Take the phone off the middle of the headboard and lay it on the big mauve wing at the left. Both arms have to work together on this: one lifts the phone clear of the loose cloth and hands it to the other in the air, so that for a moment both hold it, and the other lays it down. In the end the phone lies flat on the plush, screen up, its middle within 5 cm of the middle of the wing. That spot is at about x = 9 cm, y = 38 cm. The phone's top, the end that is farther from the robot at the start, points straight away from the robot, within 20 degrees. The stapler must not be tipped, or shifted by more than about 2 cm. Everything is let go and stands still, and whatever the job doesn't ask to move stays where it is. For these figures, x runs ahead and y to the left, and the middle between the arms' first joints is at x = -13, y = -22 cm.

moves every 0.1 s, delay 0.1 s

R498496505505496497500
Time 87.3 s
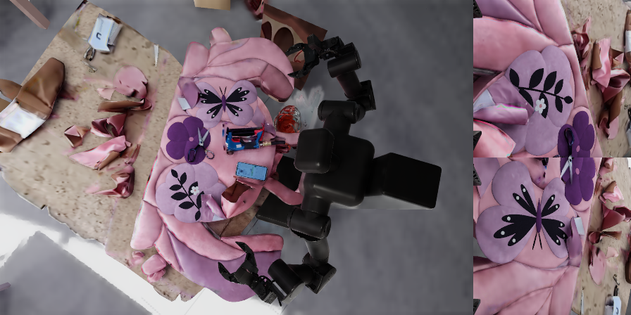C580 R555807416420560496493498600103e645815372 L486807206438559551565502576104e586816187

R496492509510492493500
R489488513516487489500
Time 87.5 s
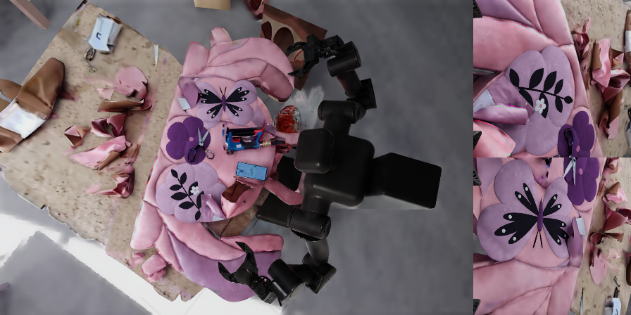C580 R554805418423563496488492599103e646811376 L486807206438559551565502576104e586816187

R484486514520483486500
R475485509522479484500e503443551
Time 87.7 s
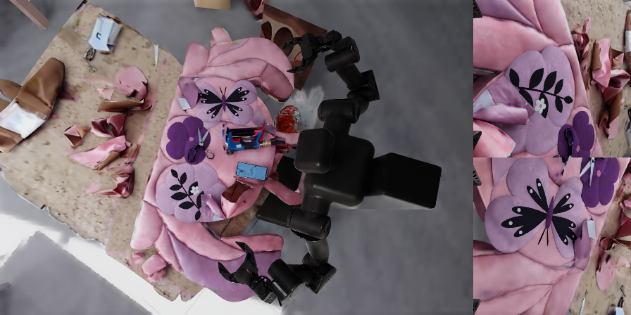C580 R551802421430571497475479594103e647803385 L486807206438559551565502576104e586816187

R469486505523476483500e496436552
R464489497522474483500
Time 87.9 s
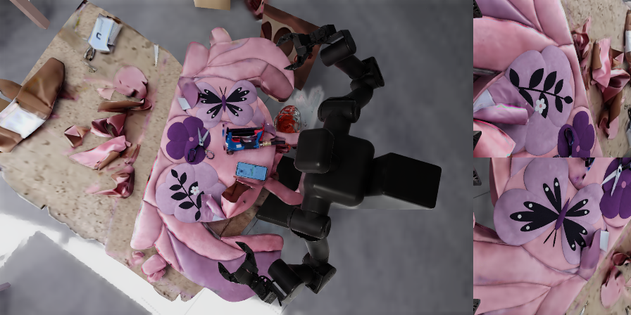C580 R544798422439579498456468584103e645792395 L486807206438559551565502576104e586816187

R459493491520473484500
R455500480518471484500
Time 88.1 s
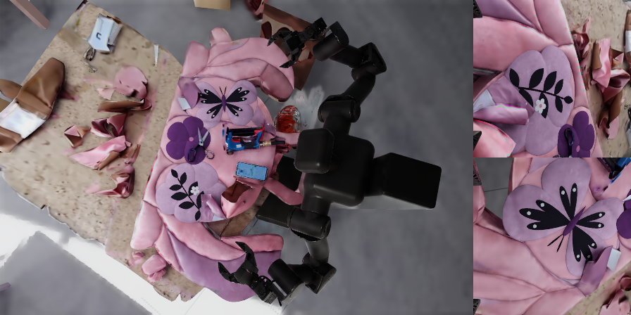C580 R536796420448585500437462568103e640780405 L486807206438559551565502576104e586816187

R453505473517470484500
R453512463515468485500
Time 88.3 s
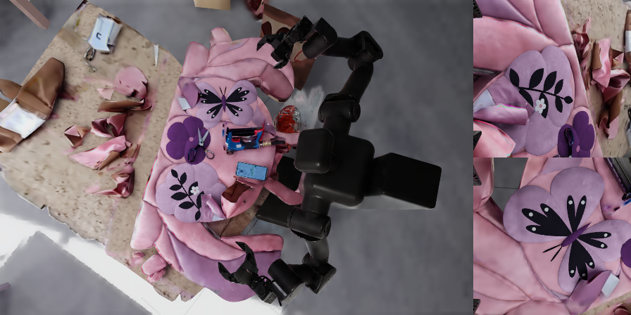C580 R526797415458591501420463547103e630770412 L486807206438559551565502576104e586816187

R454517456514468486500
R460523449512468486500
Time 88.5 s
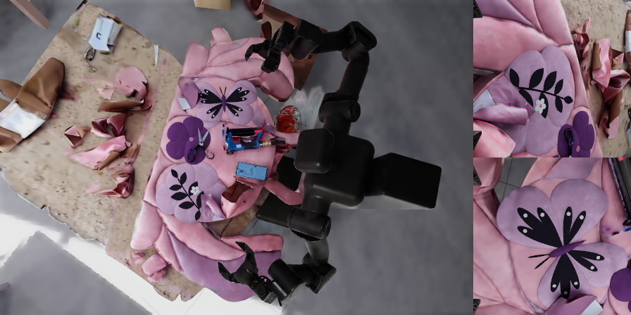C580 R516799406466594501408467523103e619759416 L486807206438559551565502576104e586816187

R464528443509468486500
R472532441507470487500
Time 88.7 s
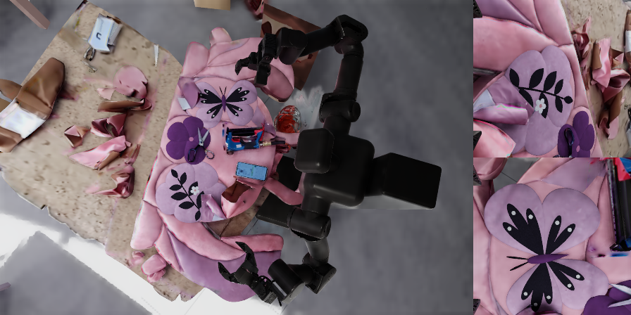C580 R508804394475597501403475499103e606750417 L486807206438559551565502576104e586816187

R478533440506471488500
R485535437504472489500
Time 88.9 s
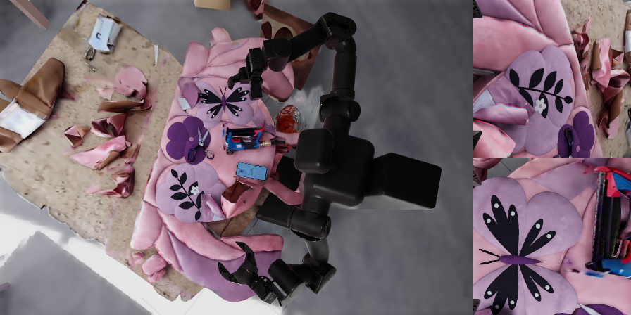C580 R503810382483599500404484477103e593744415 L486807206438559551565502576104e586816187

R489536436503472489500
R497535435502473489500
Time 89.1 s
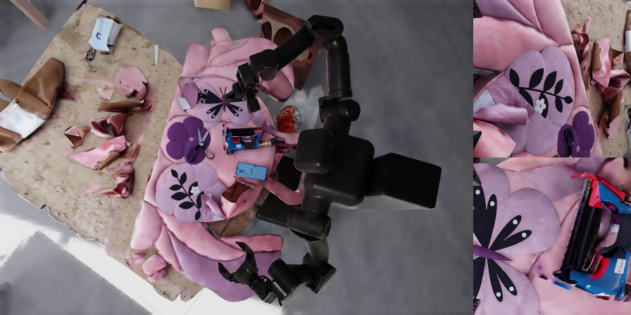C580 R501818369491600500410492457103e580741412 L486807206438559551565502576104e586816187

R501534433501474490500
R507533433499475491500
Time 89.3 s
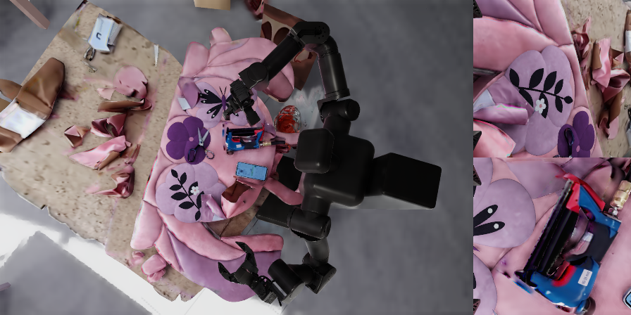C580 R501824355498600500419498441103e568740407 L486807206438559551565502576104e586816187

R512533433498475491500e451514471
R518531433497475491500
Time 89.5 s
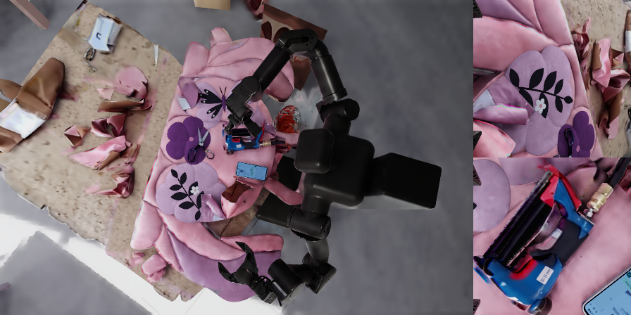C580 R502829345502600499428501431103e560741402 L486807206438559551565502576104e586816187

R522529433497476491500
R527526435496477492500
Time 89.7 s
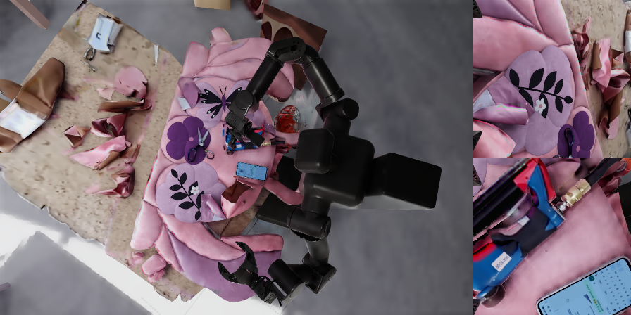C580 R507837328511599498445504417103e549745394 L486807206438559551565502576104e586816187

R531524435495477492500
R532519443495479492500
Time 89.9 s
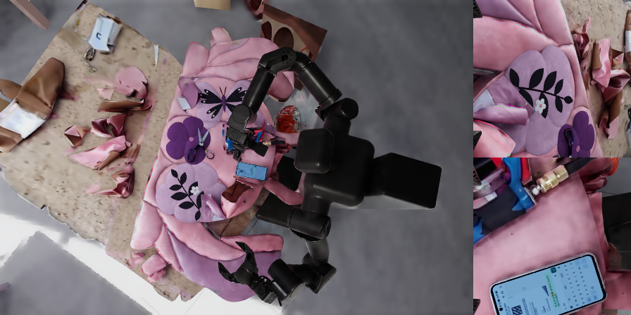C580 R513842315517599497460504408103e542748387 L486807206438559551565502576104e586816187

R530515449496482494500
R523510463497487496500
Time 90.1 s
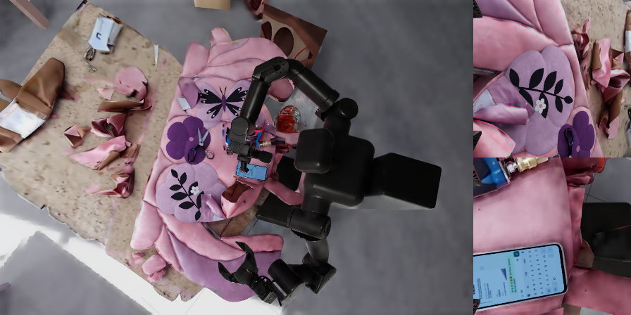C580 R519845305522598497473503404103e537752380 L486807206438559551565502576104e586816187

R518507473497491496500e490518484
R507504487498496498500e496513494
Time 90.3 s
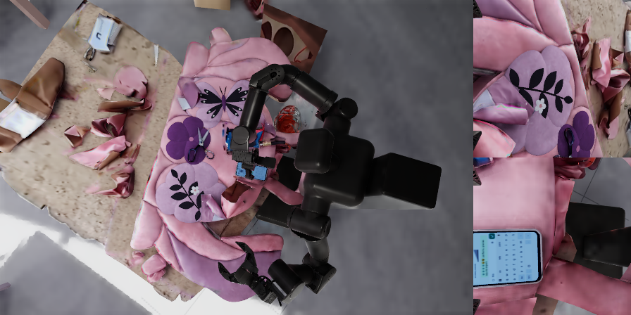C580 R523846301524597497478502402103e535754377 L486807206438559551565502576104e586816187

R503502494
hold
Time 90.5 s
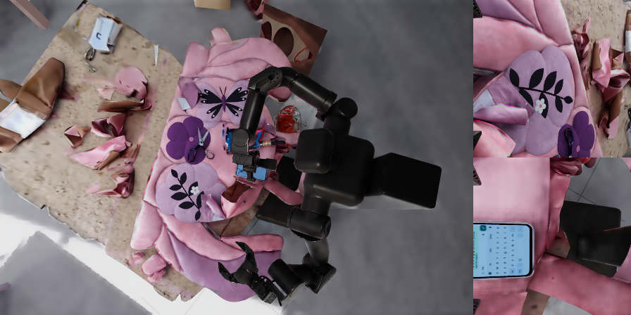C580 R524847298525597496481501402103e535756376 L486807206438559551565502576104e586816187

hold
R501513496500500500483
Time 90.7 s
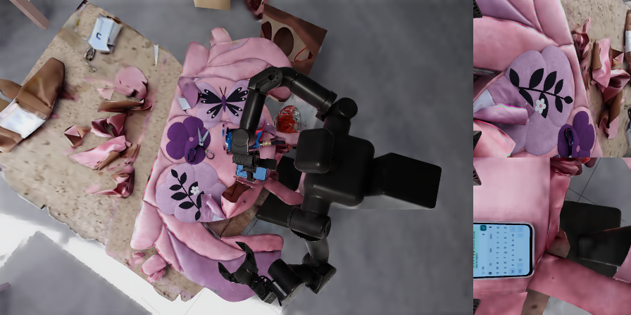C580 R524847298525597496481501402103e535756375 L486807206438559551565502576104e586816187

R502527492500500500483
R506534493500500499484
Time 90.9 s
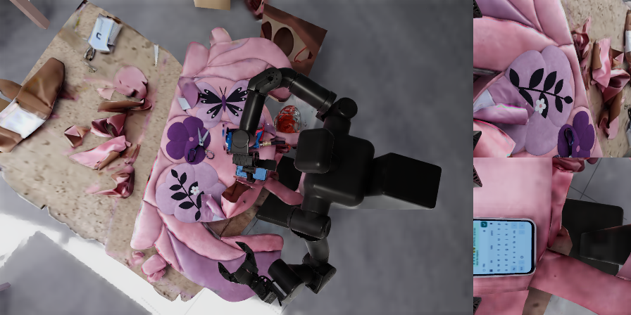C580 R524851297524597496481501402092e534759374 L486807206438559551565502576104e586816187

R507534494500501499492e499529495
R506525497e501527499
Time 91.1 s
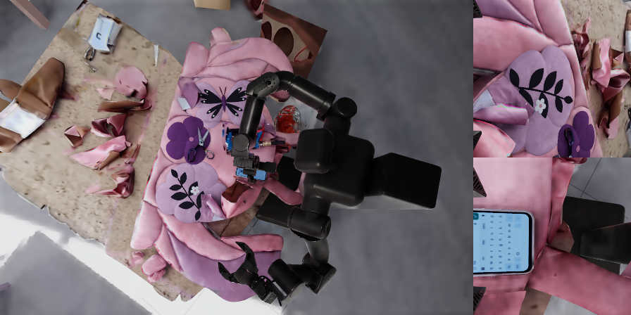C580 R524858296524597496480501402085e533764373 L486807206438559551565502576104e586816187

R507516497
R502507498499500499460
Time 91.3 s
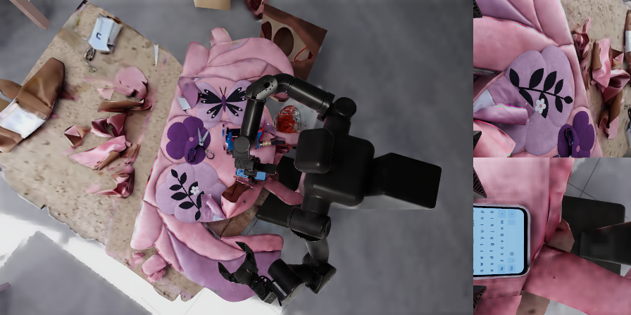C580 R526862295525597496480501402085e534767373 L486807206438559551565502576104e586816187

R501503500500500499460
R501501500500500500460
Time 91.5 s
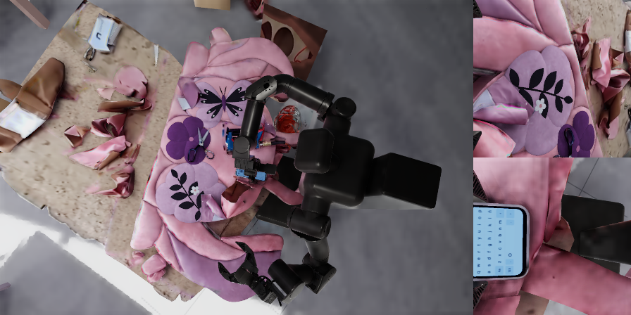C580 R526862295526597496480501402077e534768373 L486807206438559551565502576104e586816187

R500501500500500500460
R501501500500500500460
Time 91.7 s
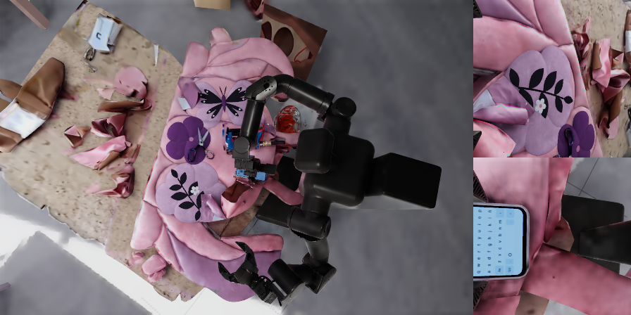C580 R526862295526597496480501402077e534768373 L486807206438559551565502576104e586816187

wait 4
R502500505
R503500509
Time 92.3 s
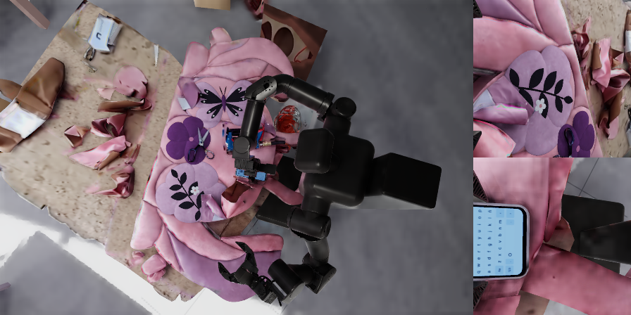C580 R526862295525597495480500402077e534768373 L486807206438559551565502576104e586816187

R504500512
R503501512
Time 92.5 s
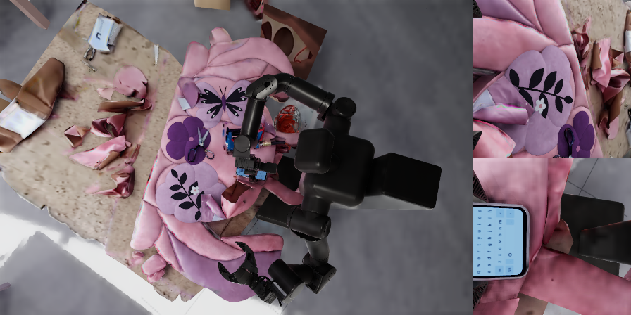C580 R527862297525597495480500402077e535768375 L486807206438559551565502576104e586816187

R502501508501500500514e504506507
R501501505501500500513e503507504
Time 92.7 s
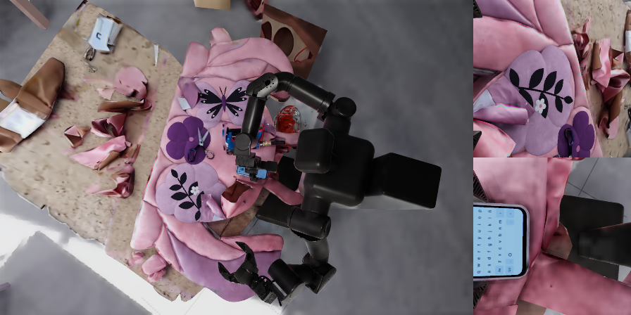C580 R527862298525597495481500402078e535768376 L486807206438559551565502576104e586816187

R500501501500501499511
R499498499500500500505
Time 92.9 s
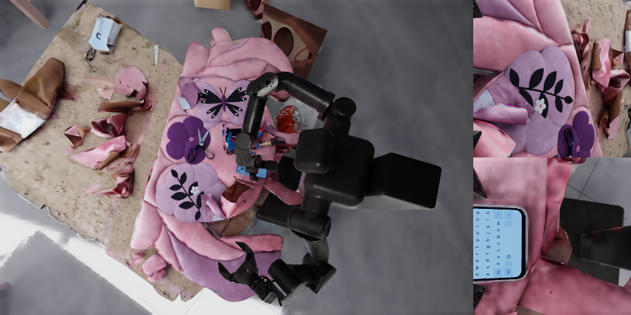C580 R528863299526597495480501402088e536769376 L486807206438559551565502576104e586816187

R499498500
R499498500
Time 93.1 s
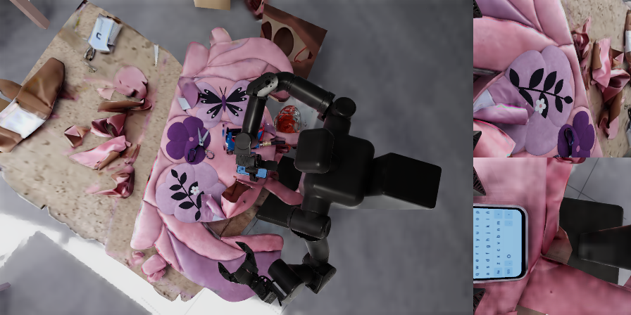C580 R528863299526597496480501402089e536769377 L486807206438559551565502576104e586816187

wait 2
R494499501
R489500502
